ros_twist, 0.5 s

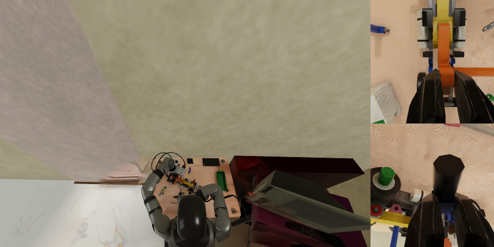R 200 56 69, 39 5 -92, -17 98 -2, 12. L 319 88 121, -14 -34 -93, -93 38 0, 12. Camera -55 50 1145, 64 0 -77, 2 -100 2

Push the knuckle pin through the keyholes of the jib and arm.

right_twist: {linear: {x: 0.009, y: 0.034, z: -0.007}, angular: {x: -0.02, y: -0.06, z: -0.69}}
right_gripper: {position: 0.000}
left_twist: {linear: {x: 0.000, y: 0.000, z: 0.000}, angular: {x: 0.00, y: 0.00, z: 0.00}}
left_gripper: {position: 0.000}
